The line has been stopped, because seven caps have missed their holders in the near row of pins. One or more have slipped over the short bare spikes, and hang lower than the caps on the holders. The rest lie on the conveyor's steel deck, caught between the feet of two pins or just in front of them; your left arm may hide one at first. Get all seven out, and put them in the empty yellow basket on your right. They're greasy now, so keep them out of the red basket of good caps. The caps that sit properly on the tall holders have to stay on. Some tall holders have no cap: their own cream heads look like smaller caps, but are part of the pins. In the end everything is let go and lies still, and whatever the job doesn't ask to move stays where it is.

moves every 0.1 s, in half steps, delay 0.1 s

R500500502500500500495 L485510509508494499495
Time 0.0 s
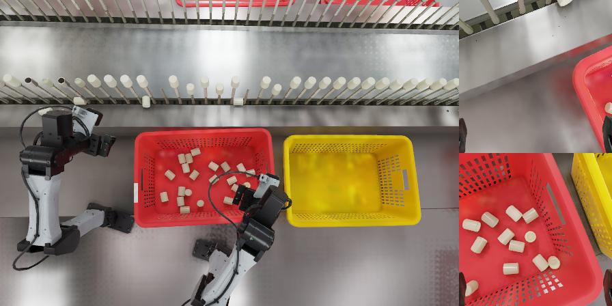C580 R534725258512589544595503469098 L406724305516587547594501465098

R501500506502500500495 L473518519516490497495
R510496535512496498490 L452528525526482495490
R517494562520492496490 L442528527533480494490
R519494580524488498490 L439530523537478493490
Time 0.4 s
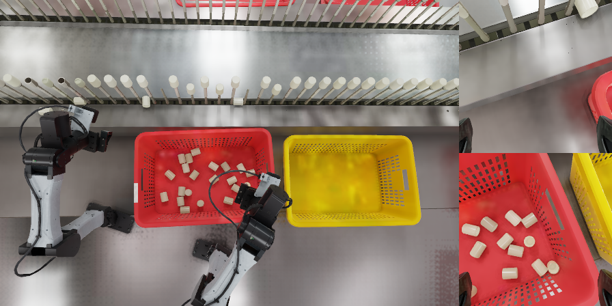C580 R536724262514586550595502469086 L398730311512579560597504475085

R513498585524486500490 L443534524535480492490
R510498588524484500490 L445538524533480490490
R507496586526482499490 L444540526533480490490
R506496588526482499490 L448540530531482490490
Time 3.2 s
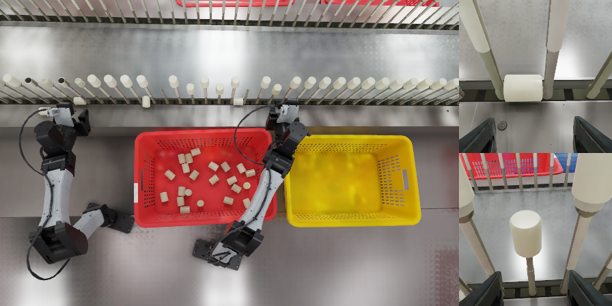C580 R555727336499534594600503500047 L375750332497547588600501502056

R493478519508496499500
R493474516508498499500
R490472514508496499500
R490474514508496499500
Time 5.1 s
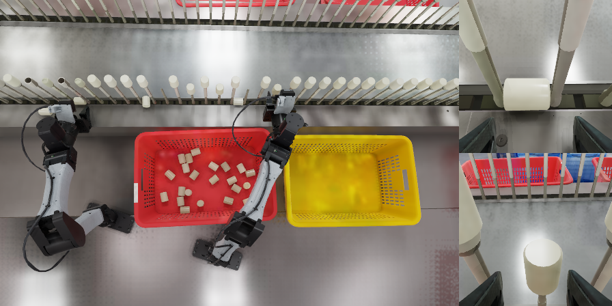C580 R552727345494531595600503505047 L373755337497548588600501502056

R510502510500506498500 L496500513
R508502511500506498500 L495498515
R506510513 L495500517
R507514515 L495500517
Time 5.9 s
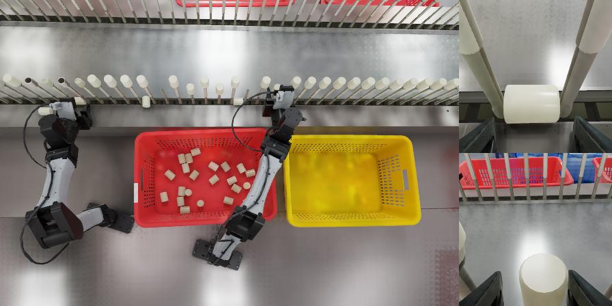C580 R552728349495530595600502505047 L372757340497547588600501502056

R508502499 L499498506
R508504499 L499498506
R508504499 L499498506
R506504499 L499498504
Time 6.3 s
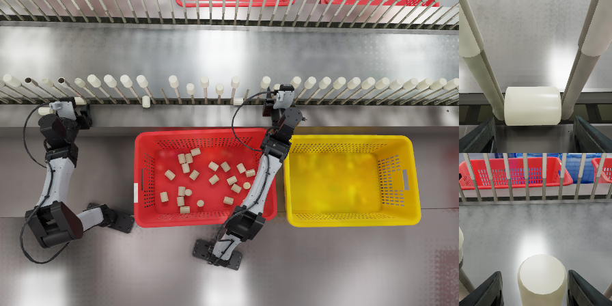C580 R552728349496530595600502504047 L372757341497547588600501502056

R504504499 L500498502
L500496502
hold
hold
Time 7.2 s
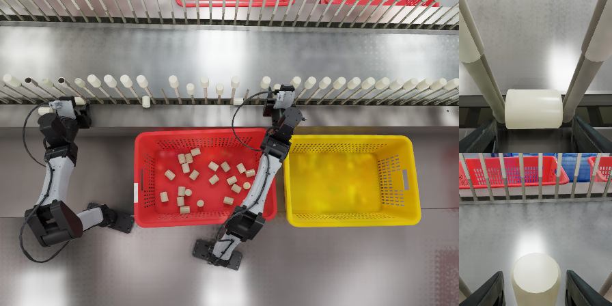C580 R553729349497531595600502502042 L372757341497548588600501502051

R500500500500500500490 L500496500500500500490
R500500500500500500490 L500498500500500500490
R500500500500500500490 L500496500502500500490
R500500500500500500490 L500498500502500500490
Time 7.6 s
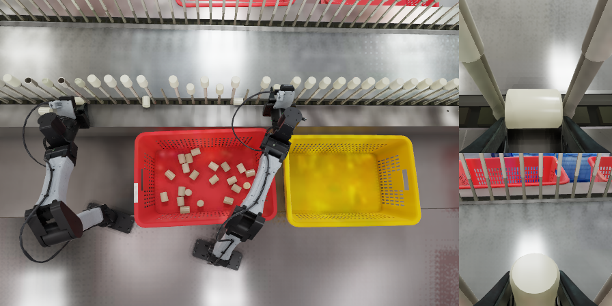C580 R553729349497531595600502502028 L372757341497548588600501502037

R500500500500500500490 L500498500502500500490
R500500500500500500495 L500498500500500500495
R500482500500500500495 L500492498500500500495
R502466500500500500495 L501484494502500500495
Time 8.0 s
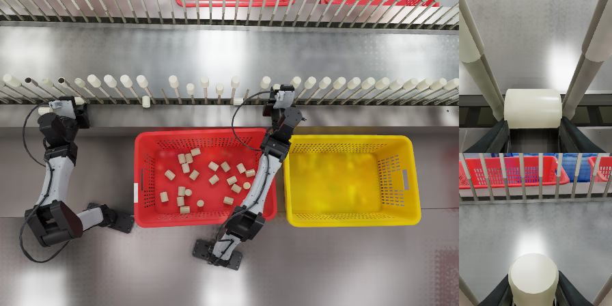C580 R553729349497531595600502502027 L372757341497548588600501502036

R500444502502500500505 L500464480502500500505
R502432502 L501446463
R503438485 L505430446
R503448469 L510422441507502503500
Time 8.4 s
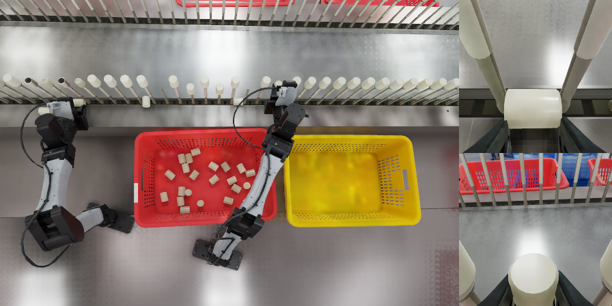C580 R553720348497532595600502502027 L372754337497551586600500503036

R506470442 L532422450511510502500
R507464415 L552422460513518502500
R514462396502502498500 L573440477513526502500
R525460390502502498500 L590454490512532500500
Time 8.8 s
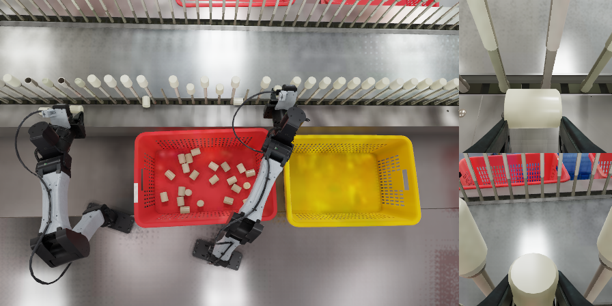C580 R553721340497535594600505501027 L376745328501549587600499499036

R535478400493506497500 L603466496510536500500
R541506411484506499500 L603472494508536499500
R549526422478508500500 L602472492510534498500
R554530425478510500500 L602472492510534498500
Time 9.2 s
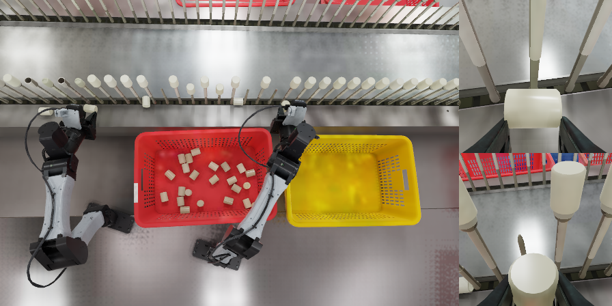C580 R559722327501544590600508495027 L391743328517547586598497482036

R556522427479510498500 L602472492510534498500
R558516428479510496500 L600472492510532498500
R561508430481512493500 L600470492511532496500
R566502435482512493500 L599468494511532496500
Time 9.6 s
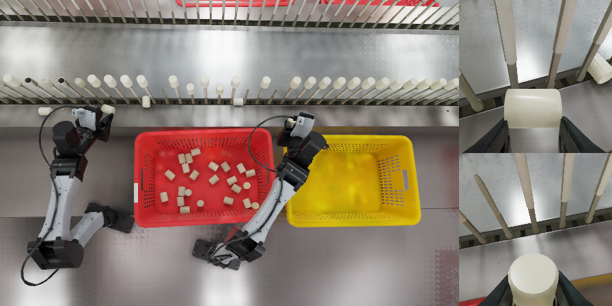C580 R566730317503558582599512488027 L405742328530546584595497468036

R568514439479512494500 L599472494509532494500
R572528440477512494500 L599474496509532494500
R571542444477512496500 L601476496507532495500
R571550444475512496500 L601478494507532495500
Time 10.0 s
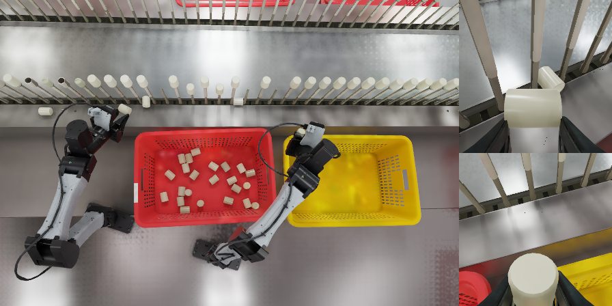C580 R575734306509570571597511478027 L421740327546542578587497451036

R567552445477512496500 L599476494507532495500
R564552448479510496500 L599476494507532493500
R557558447479510498500 L601476494507532493500
R556564449479508498500 L600476492507534493500
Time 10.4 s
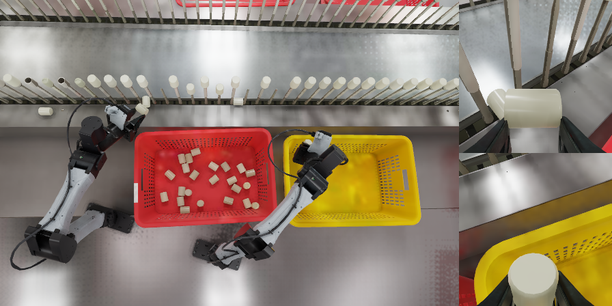C580 R582742299512577562595509471027 L434738327557539572579497439036

R550574450482508499500 L600478490505534495500
R544586451480506502500 L600478490507534495500
R540598452482506503500 L602476490507534495500
R537602457484504503500 L601478488507534495500
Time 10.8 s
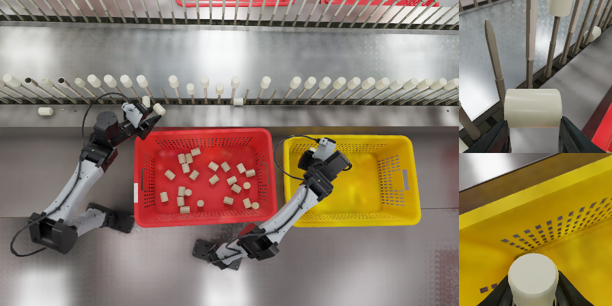C580 R589751294515582555594506466027 L449737327569537562568495427036

R533606457484504503500 L601476488509534494500
R529606458484504503500 L601478486509534494500
R527606459485504505500 L601478486509536496500
R525606457485504505500 L601480484509536496500
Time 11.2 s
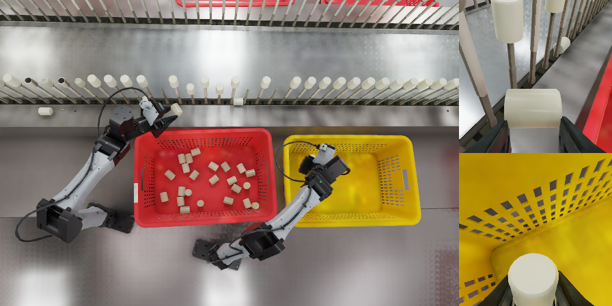C580 R594766289516586549593504462027 L466735327580534549554495416036

R527604457487502504500 L601478484509536496500
R524606455487502504500 L600480482509536494500
R521594458487502504500 L600480482509536494500
R515582461489502504500 L600482480509536494500
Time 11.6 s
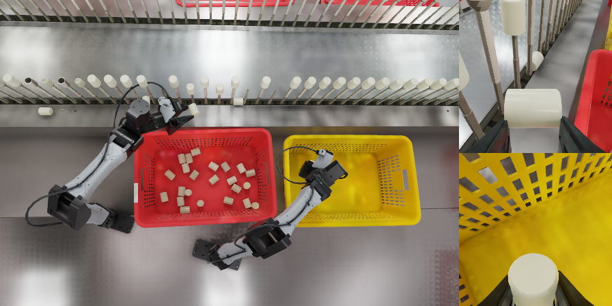C580 R598778286516588545592504460027 L479734327587532538541496409036

R509556470492500501500 L570484481508528497500
R508542474494500501500 L564486480508526497500
R506536475494500503500 L560486483508524497500
R506538475494500503500 L566488482506526497500
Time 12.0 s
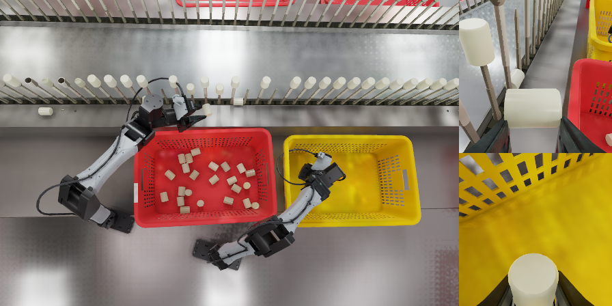C580 R599785284516589542591502459027 L491731328592528527529498404036

R504536475494500503500 L549498479504520499500
R502532477494500503500 L541496480504518499500
R502528477 L539494481504516499500
R502528479 L540492483506516497500
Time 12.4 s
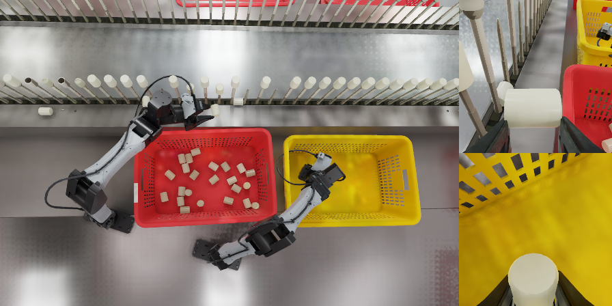C580 R600786283516590541591502459027 L496731327594528521522498402036

R502528479 L537496481504516497500
R502526479 L533498482504514499500
R502526479 L532496484504514499500
R502526479 L531496482504514499500
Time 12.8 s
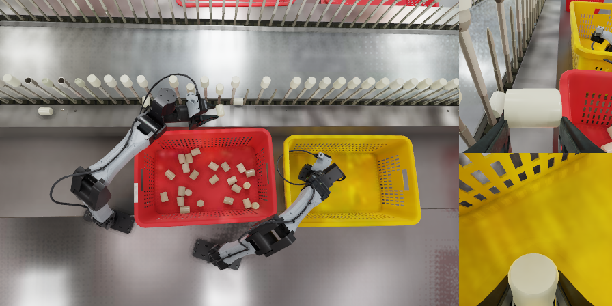C580 R600787283516590541591502459027 L500731327595527517518498402036

R502526479 L531498482504514499500
R501522482 L527500483502512500500
R498514490 L521500482502510500500
R498504498 L516500485502508500500
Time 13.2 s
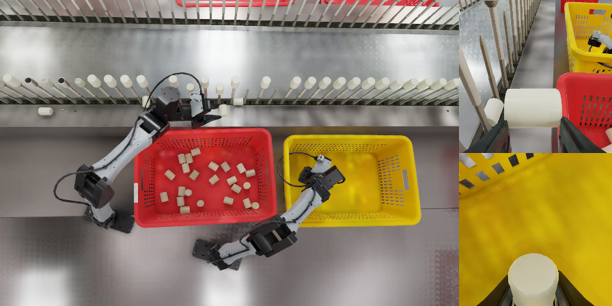C580 R600790280515591539591503458027 L502731327595527514515499401036

L514500485502506500500
L514500485502506500500
L514500485502506500500
L512500488
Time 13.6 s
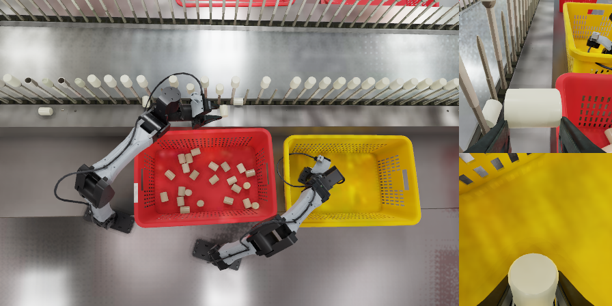C580 R600790280515591539591502459027 L503730326596526513514499401036

L509500492
L504500497
hold
hold
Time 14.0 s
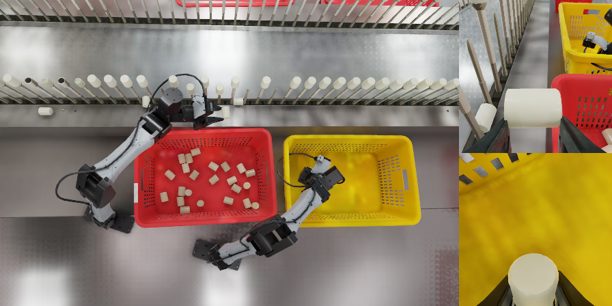C580 R600790280515591539591502459027 L504730325596526511512500401036

hold
R498498500500500500520
R500498500500500500520
R500498500500500500512
hold
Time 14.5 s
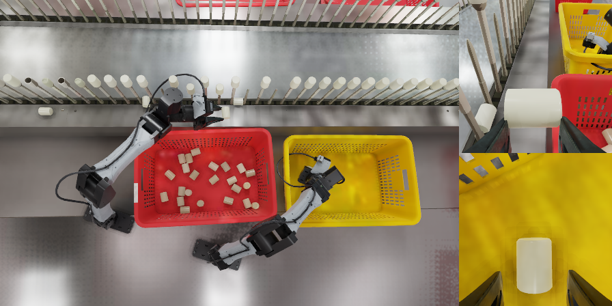C580 R600790280515591539591502459047 L504730325596526511512500401036

hold
hold
hold
R492480503505500503509
R487460506509498506509
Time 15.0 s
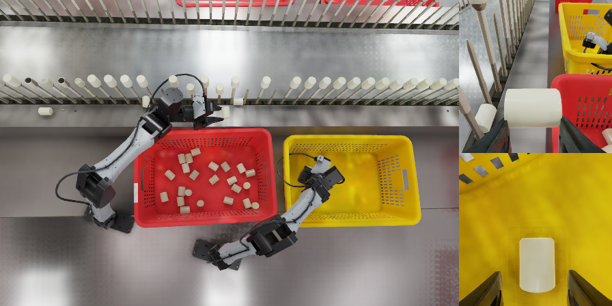C580 R600790280515591539591503459052 L504730325596526511512500401036

R477434510514498512505
R479402516520498511500
R486372525528500507500
R489352528531502504500
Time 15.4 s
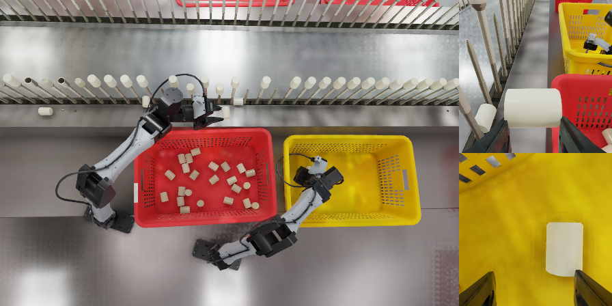C580 R594789280504591540591514461056 L504730325596526511512500401036

R487346529533502504500
R484352525531502504500
R480358524530502507500
R478362522530502509500
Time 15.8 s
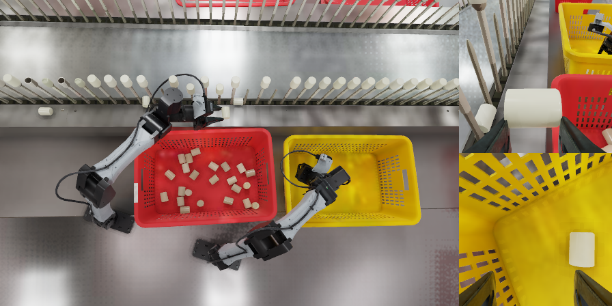C580 R590771283496586551589526463056 L504730325596526511512500401036

R472362523530502511500
R463364523531502515500
R454368525532502519500
R446372528532502521500
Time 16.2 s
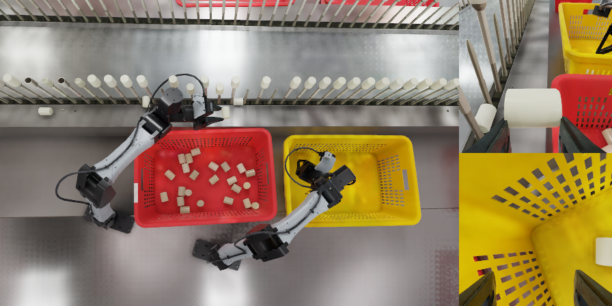C580 R584759286487580559585539466056 L504730325596526511512500401036

R437378532531500525500
R427384534530498529500
R417394535528498533500
R406402539527496538500
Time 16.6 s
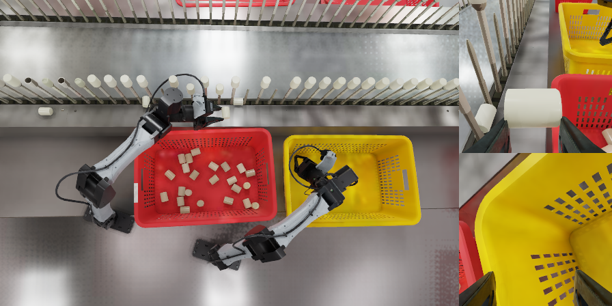C580 R577749289475570567576557469056 L504730325596526511512500401036

R399410539526494540500
R395420535522494545500
R390434534521494547500
R390444534519494549500
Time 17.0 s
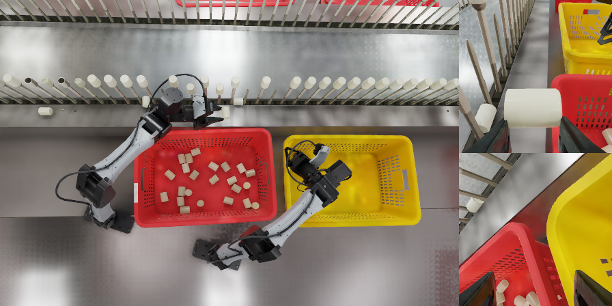C580 R564741296461556573564574477056 L504730325596526511512500401036

R390446530517494552500
R391444526514494554500
R391444524514492556500
R390444522512492557500
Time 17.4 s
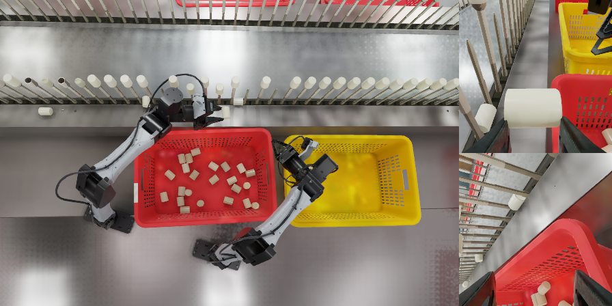C580 R550738302449539577546588486056 L504730325596526511512500401036

R387448518509492559500
R385450515503490562500
R386454512498490565500
R391462514490490567500
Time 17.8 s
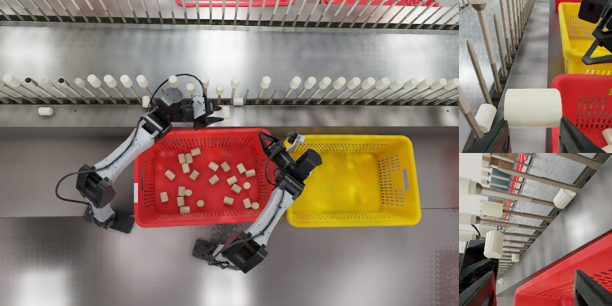C580 R538733308441519578532595501056 L504730325596526511512500401036

R396474519481492564500
R403482526474492560500
R415486534476496547500
R430488541480502534500
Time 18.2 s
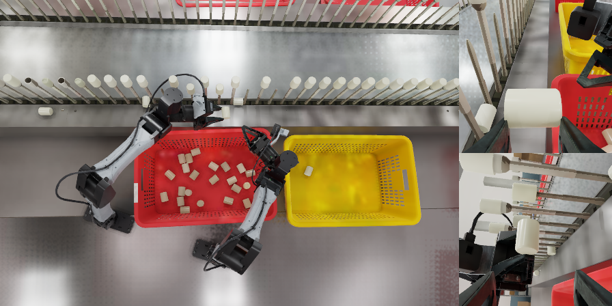C580 R522729312432502573510599506056 L504730325596526511512500401036

R454498539484506523500
R469506540489508516500
R477508541492508510500
R479506540493508507500
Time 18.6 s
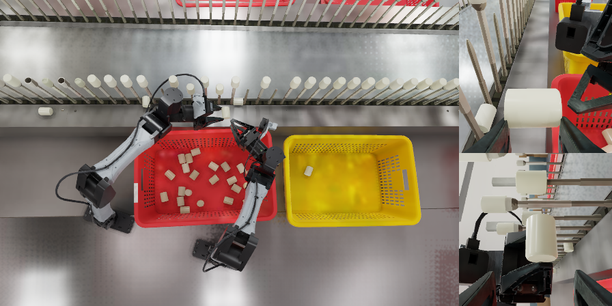C580 R513727317431500572500600500056 L504730325596526511512500401036

R482498534497506505500
R487490531500506502500
R489484530502506500500
R489478530504506499500
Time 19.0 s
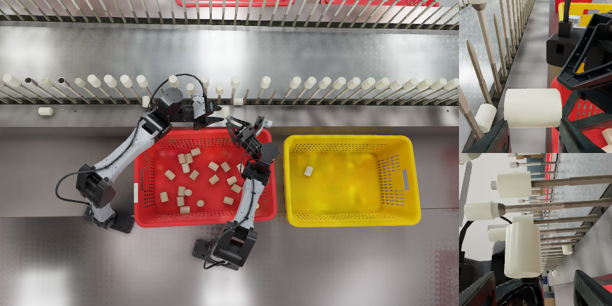C580 R510731320431501573497600496056 L504730325596526511512500401036

R487478531504506499500
R487480529504506499500
R489482528504506499500
R492480524
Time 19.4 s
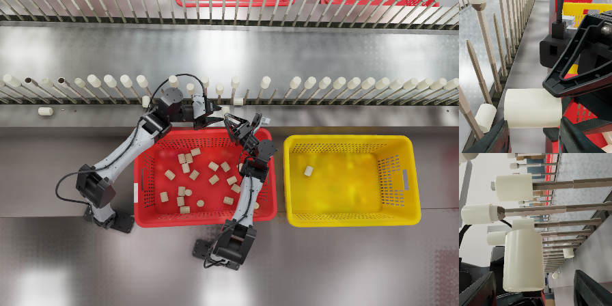C580 R508730323432501573497600496056 L504730325596526511512500401036

R498480521
R499480516
R499480516
R499480516
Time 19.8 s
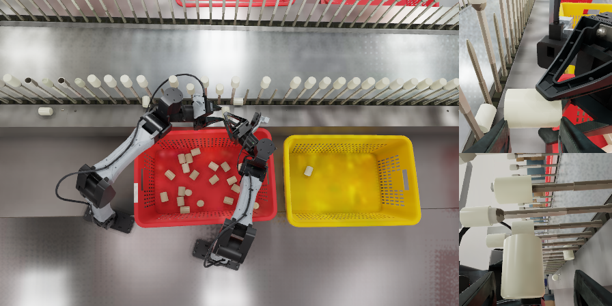C580 R508730323432501574497600497056 L504730325596526511512500401036

R497480515
R498484511
R499492506
R501496504
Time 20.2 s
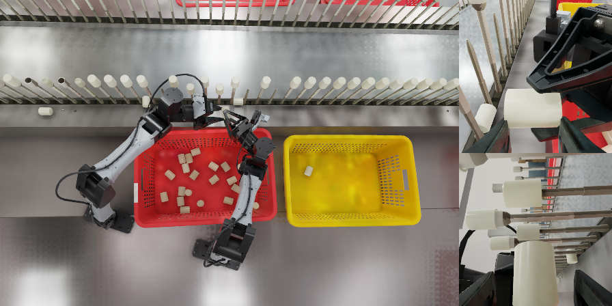C580 R507728325433500574498600498056 L504730325596526511512500401036

hold
hold
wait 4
R500502502500498500495
R501506506500498500495
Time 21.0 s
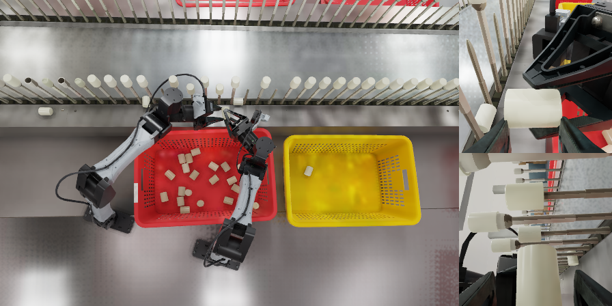C580 R507728325434500575498600498055 L504730325596526511512500401036

R501506504500498500490
R500506502500498500490
R498500498500498500490
R500498498500498500490
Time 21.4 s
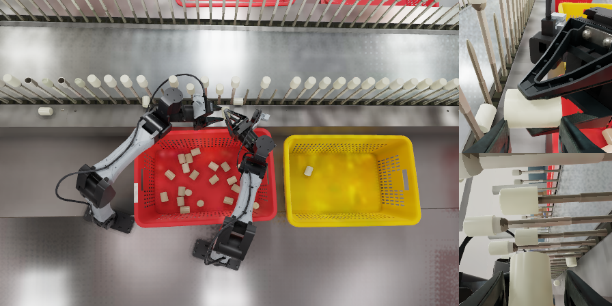C580 R508729326434500575497600497040 L504730325596526511512500401036

R498496498502498500490
R498496498502498500490
R500498498500498500490
R500500498500500500490
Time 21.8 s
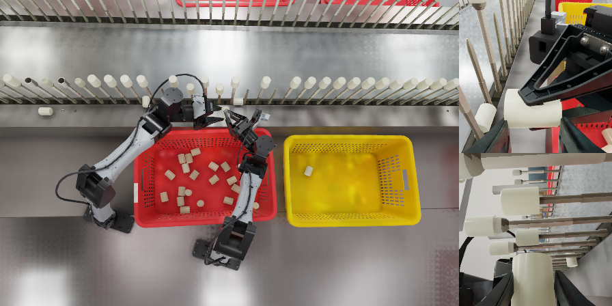C580 R508729326434500575497600498027 L504730325596526511512499401036

R500498498502500500490
R500500498500500500495
R500500498500500500495 L500500500500500500520
R500500498500500500495 L500500500500500500520
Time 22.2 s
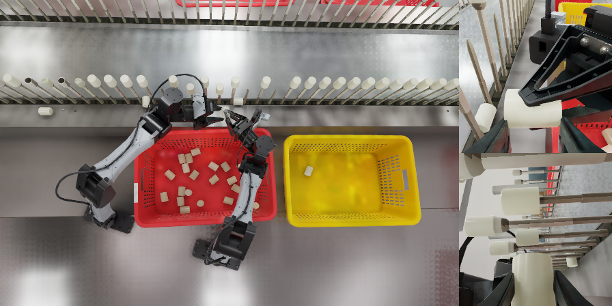C580 R508729326434500575497600498027 L504730325596526511512499401044

R500500498500500500505 L500500500500500500512
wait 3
L487496498
L473494497
R504500497500500498500 L446488494
R508502497 L421482488
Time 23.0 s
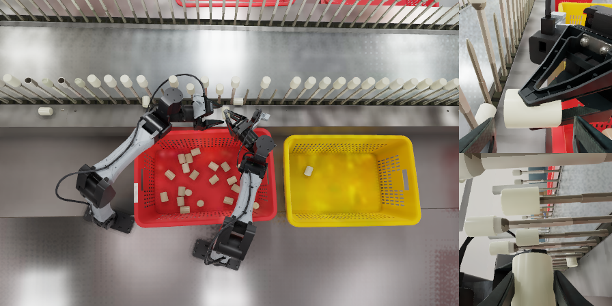C580 R508729326434500575497600498027 L503732325596527511512498401056

R537504493493504485500 L398474488502494500500
R565508490487508472500 L390464487506488497500
R589490488496508458500 L394472485506484499500
R601470488511508447500 L398486486504480501500
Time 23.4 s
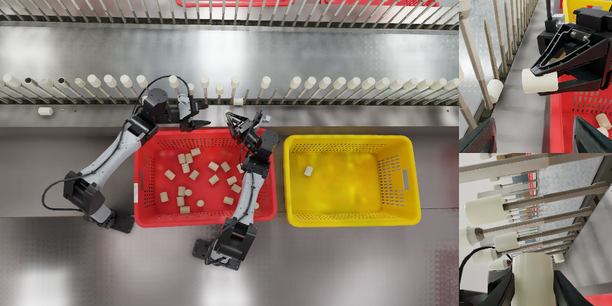C580 R512735325434514574498598479027 L490730324595529515517496401056

R600472490512506443500 L399496490502476502500
R598490492506504444500 L397500494502472502500
R605506495504506442500 L394500499500470502500
R609514495502508443500 L394500499501468504500
